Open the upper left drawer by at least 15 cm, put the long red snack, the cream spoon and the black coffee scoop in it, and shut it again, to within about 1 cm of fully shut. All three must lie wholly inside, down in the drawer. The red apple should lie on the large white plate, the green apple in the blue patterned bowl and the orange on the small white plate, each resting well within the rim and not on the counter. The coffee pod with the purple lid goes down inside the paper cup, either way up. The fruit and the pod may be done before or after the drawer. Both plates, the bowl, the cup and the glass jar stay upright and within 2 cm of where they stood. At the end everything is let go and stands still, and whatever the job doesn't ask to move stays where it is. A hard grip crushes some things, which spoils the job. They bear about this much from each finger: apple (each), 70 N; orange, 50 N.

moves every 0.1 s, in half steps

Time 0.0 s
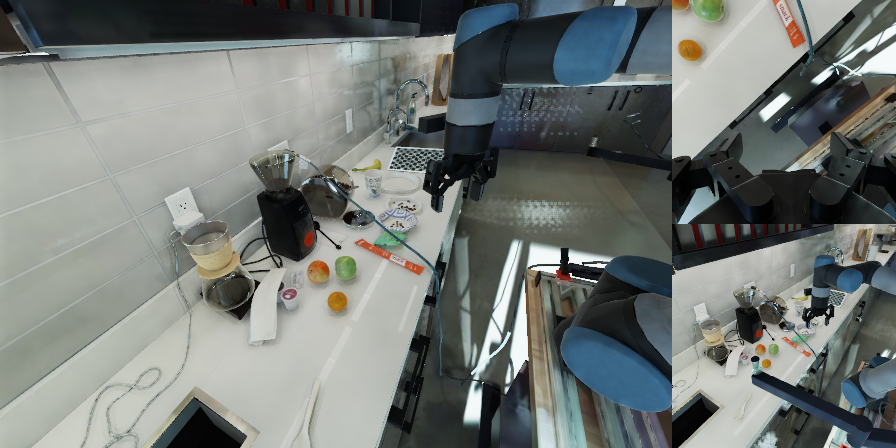C533 R548571370501600499593499537085

R493502505500498500500
R472508521502492502500
R441518544504482504500
R411532565505472509500
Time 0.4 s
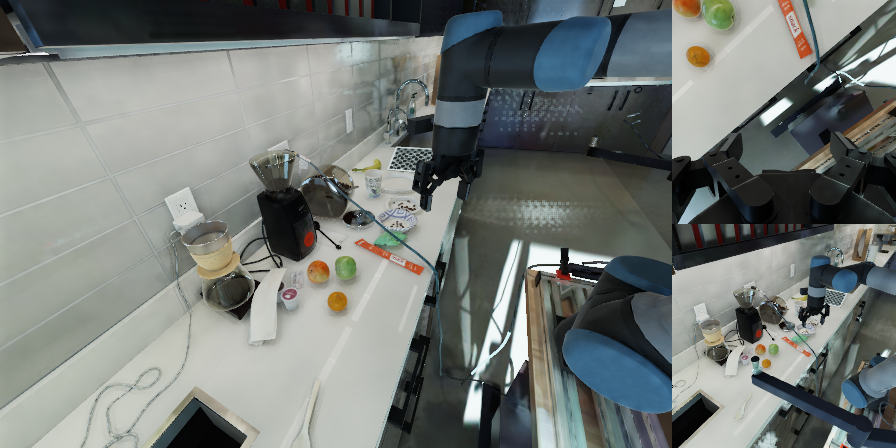C533 R541573375499600501590500543085

R385548578505464509500
R362564584507458511500
R346582584507452511500
R337600579509450513500
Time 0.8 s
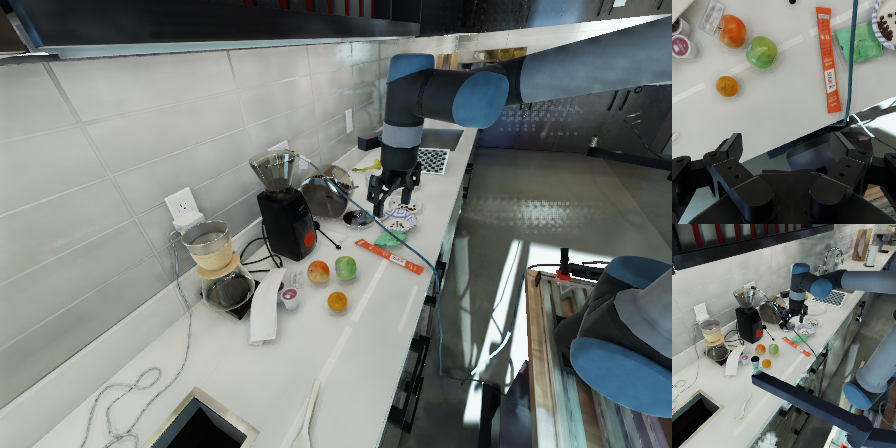C533 R516585391491600504575504566085

R336618569509448511500
R339630555511450511500
R349636540511450511500
R364636526511454511500
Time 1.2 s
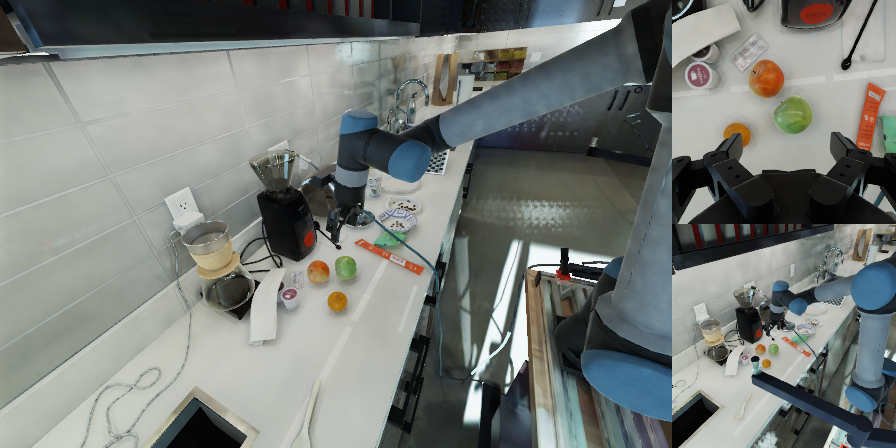C533 R487608401482598507550503586085

R386630514509460509500
R409614504507466507500
R434590499506474505500
R460558496504484502500
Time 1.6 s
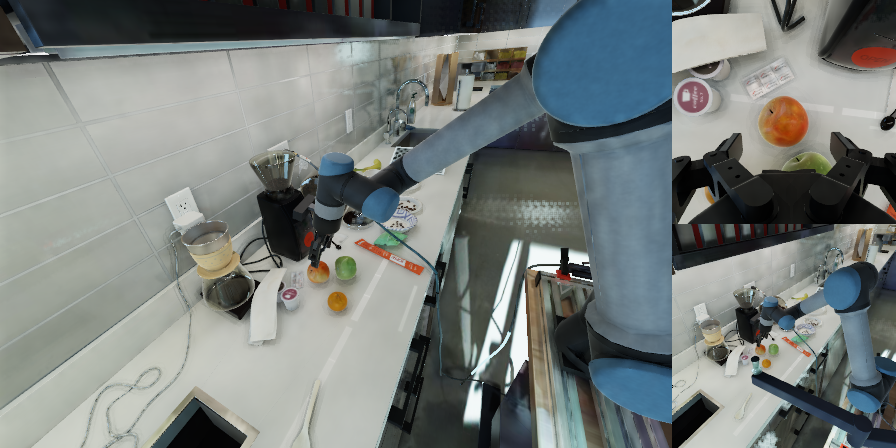C533 R471627402476597508532500595085

R484526496502494500500
R496508498
R500504498
R500504498
R502504498
R502504498
R502504498
R502504498
R502504498
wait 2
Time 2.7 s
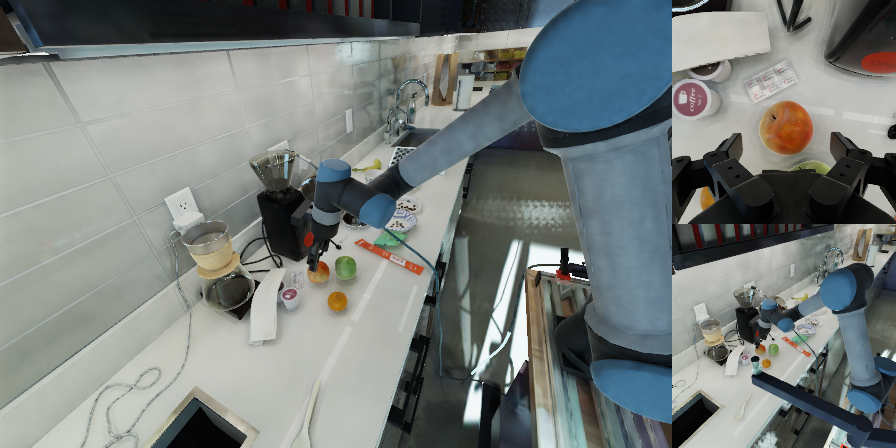C533 R470629402475597508530500595085

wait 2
R494530503
R485584508
R483606508
R489568505
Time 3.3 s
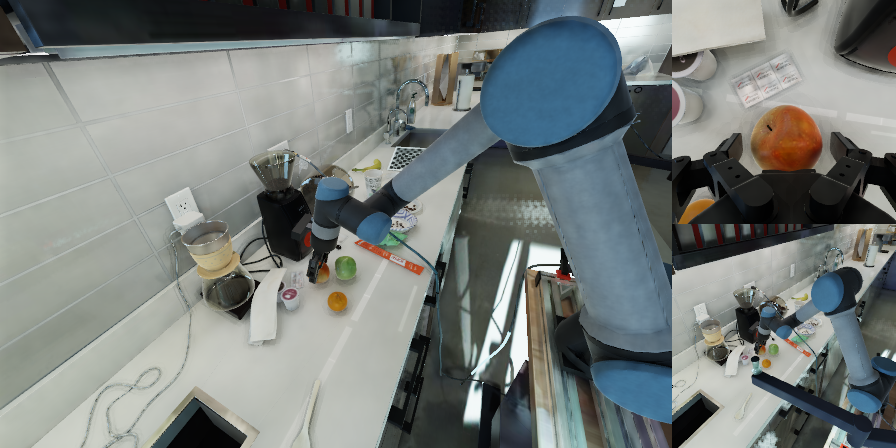C533 R468642403476597508530500595085

R496520502
hold
hold
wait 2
R500496500500500500460
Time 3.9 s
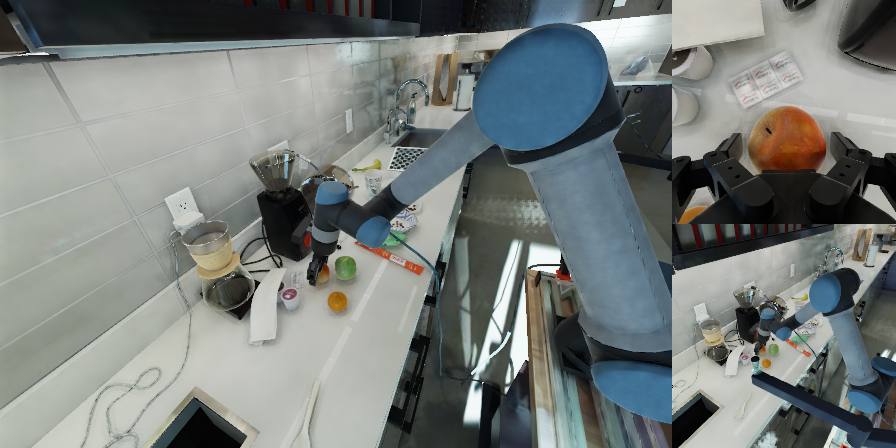C533 R467644403476597508530500595084

R500496500500500500460
R500494500500500500460
R500494502500500502460
R500492500500500500460
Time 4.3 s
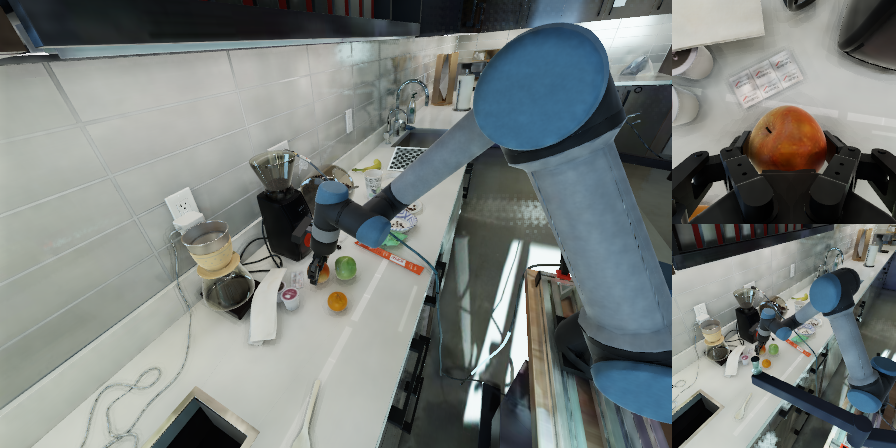C533 R468644403476597508530500595065

R500492500500500500460
R498492500500500500460
R498494502
R500494502
R500494502
R500494502
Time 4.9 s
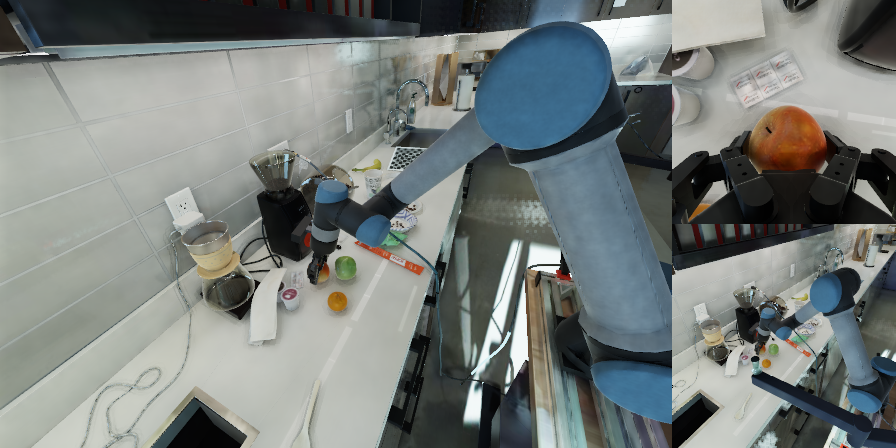C533 R467643403476597508530500595065

hold
hold
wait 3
R505478509
R521424528500502500490
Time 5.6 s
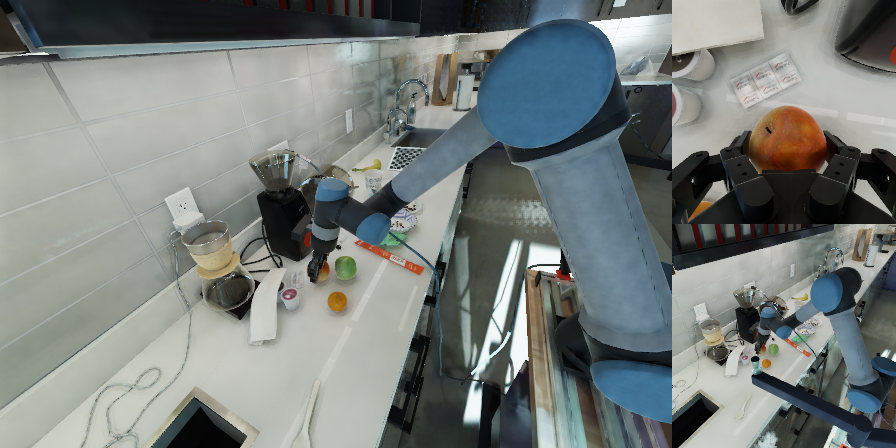C533 R468640404476597508530500595065

R543354549500504500490
R568302558500506500490
R583288549500506500490
R585314533502506502490
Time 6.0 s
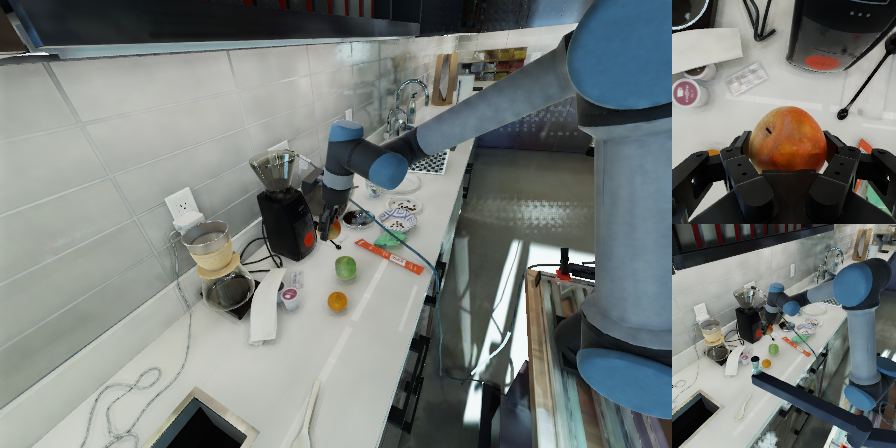C533 R481607413476597508534500594065

R561374517
R529442507
R506486501
hold
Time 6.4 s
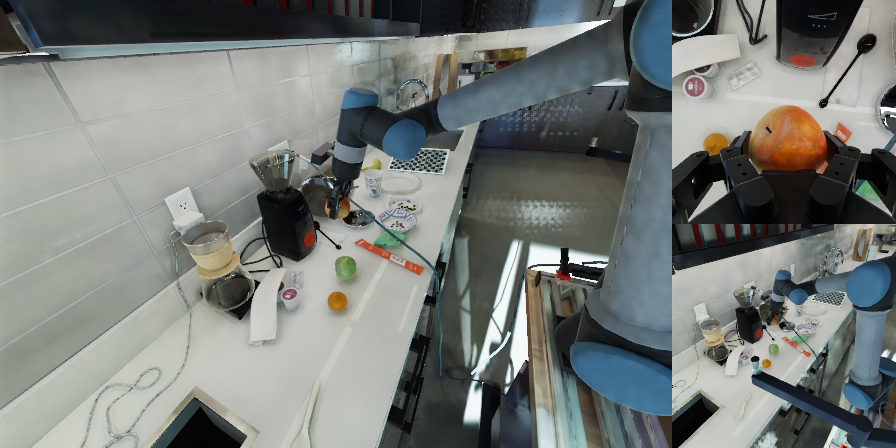C533 R486595414475596509535500594065

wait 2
R503500532500508498490
R518502617498524498490
R549506731498548500490
R603514833500570500490
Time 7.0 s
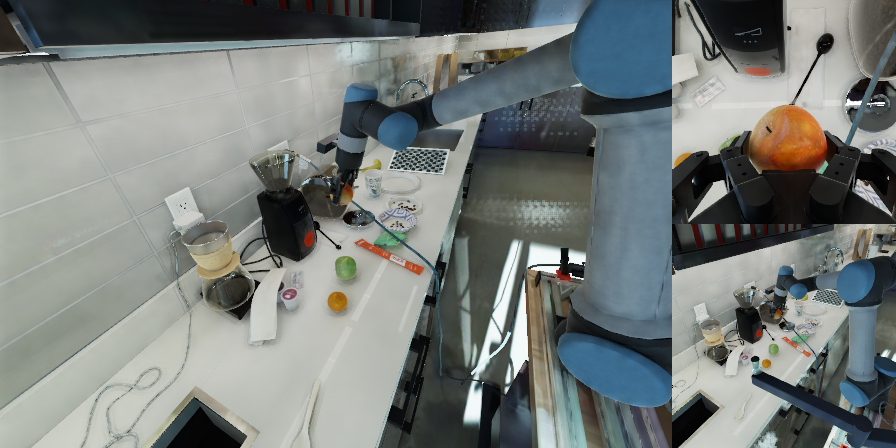C533 R492595441478597514552500585065

R585514739500550500490
R631524762498556498490
R693534797498566500490
R673530758500560498490
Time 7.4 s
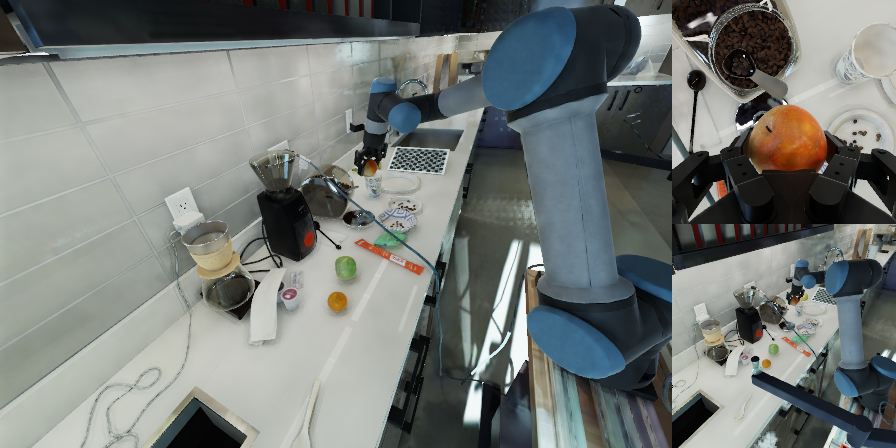C533 R519598494485597521581500558065

R699538725500556500490
R725544709500556500490
R700540681498548500490
R660536616498536498490
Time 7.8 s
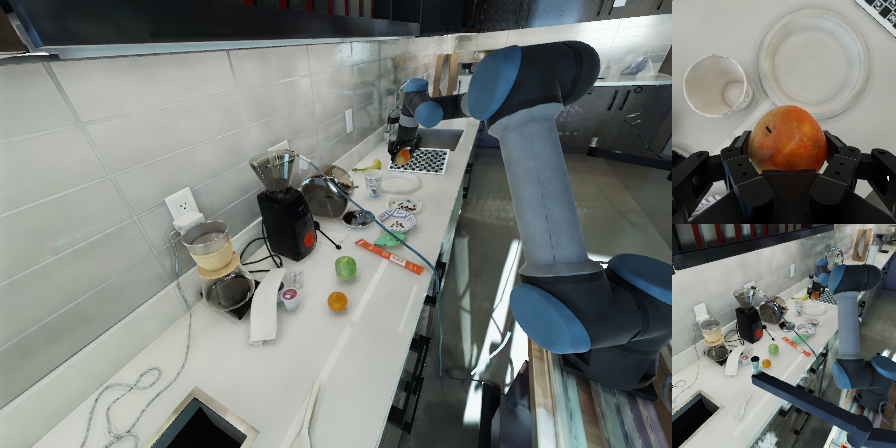C533 R553604528492596525595500531065

R611526572498524500490
R592524560500520500490
R525512513
R502510500
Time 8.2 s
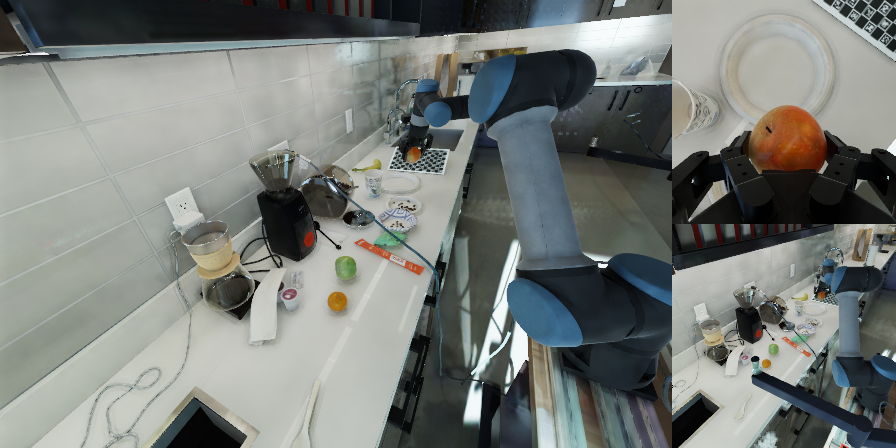C533 R566606536494596526598500522065

R502508500
R500506500
R500506500
R500506500
R500506500
hold
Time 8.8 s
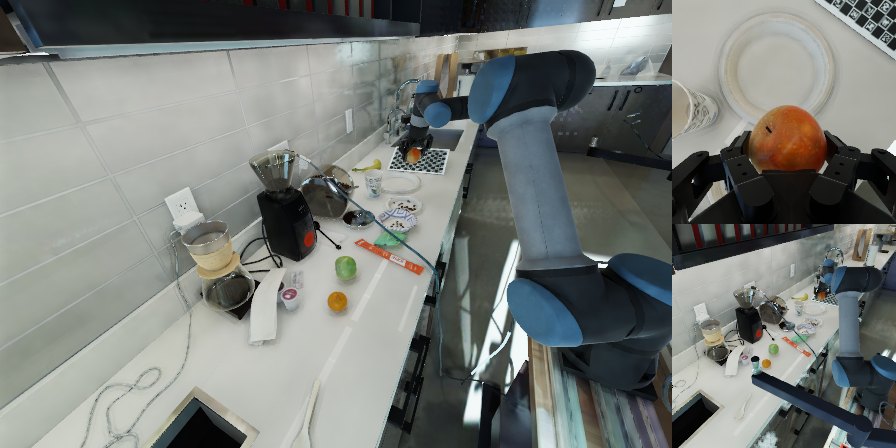C533 R566607536494597525598500522065

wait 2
R497514514
R487550547
R473600586
R462642607
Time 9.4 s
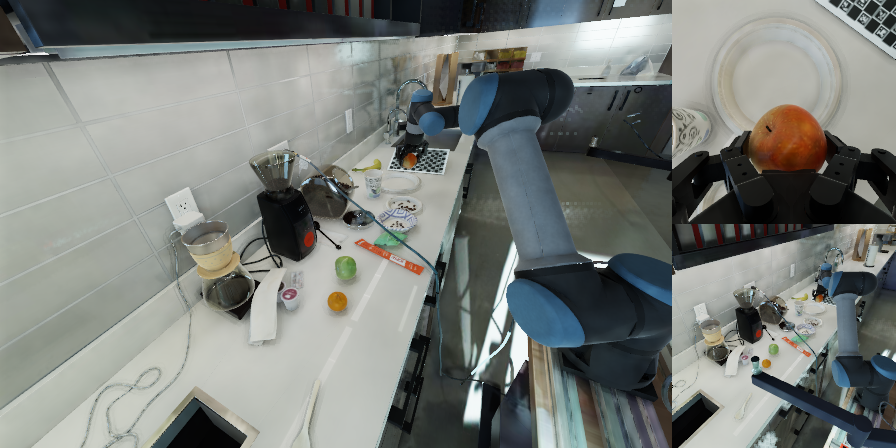C533 R563619546494597525598500522065

R459660604
R463648582
R474604552
R487548523
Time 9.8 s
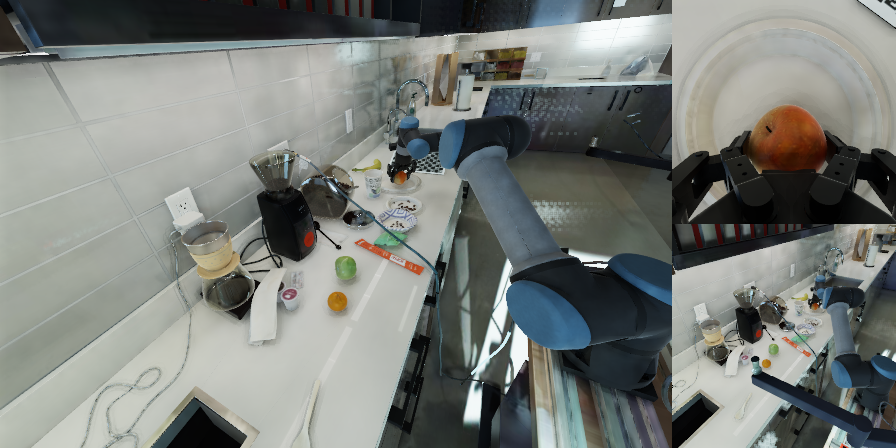C533 R557642559494597525598500522065

R495510506
hold
R498496502
R498496502
hold
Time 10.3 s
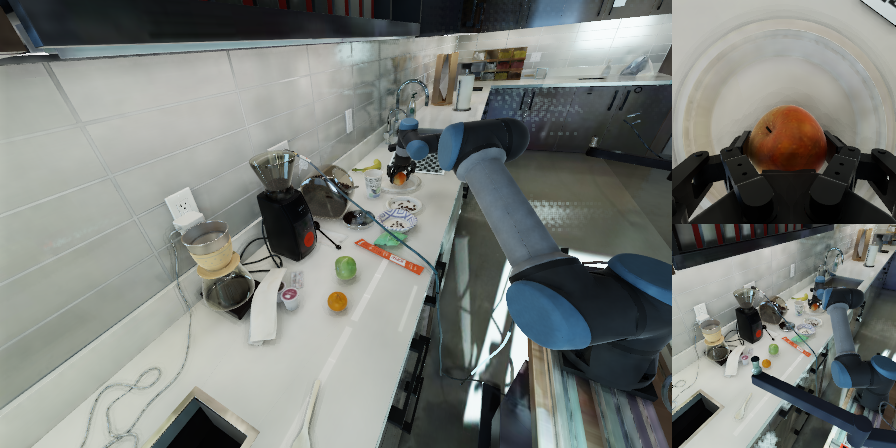C533 R557643560494597525598500522065

hold
hold
R500498500500500500520
R500496500500500500520
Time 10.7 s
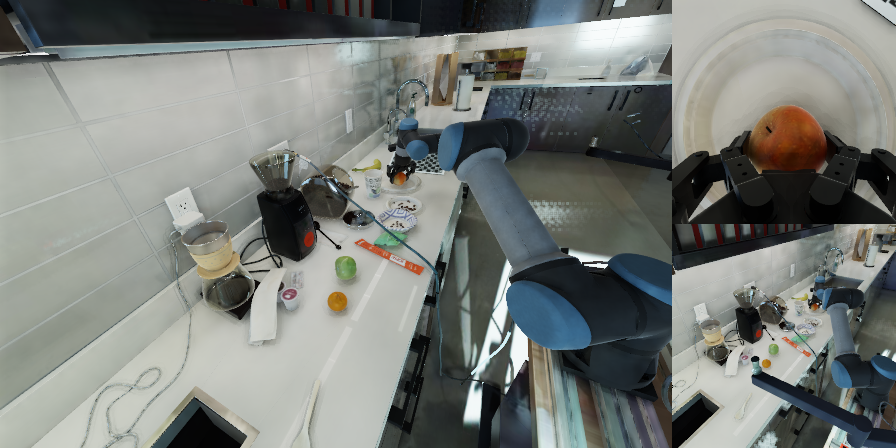C533 R557643560494597525598500522068

R500496500500500500520
R500496500500500500513
hold
hold
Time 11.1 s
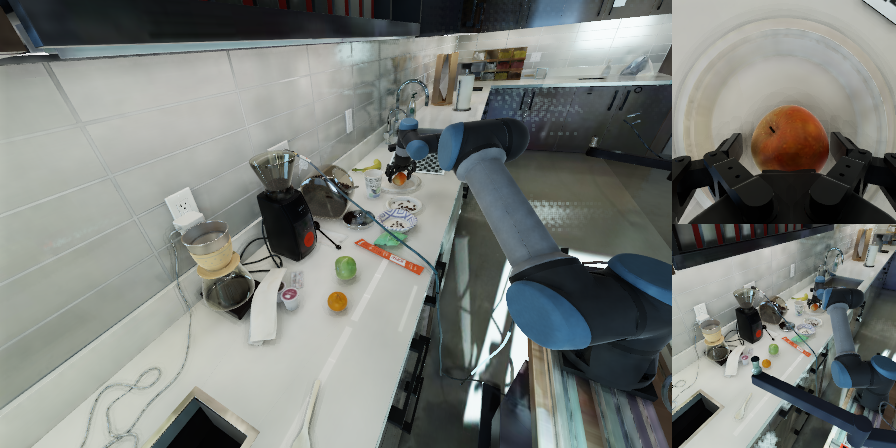C533 R557643560494597525598500522085

hold
R497482492
R493444469500496500500
R487392432498490500500
R484348392496486500500
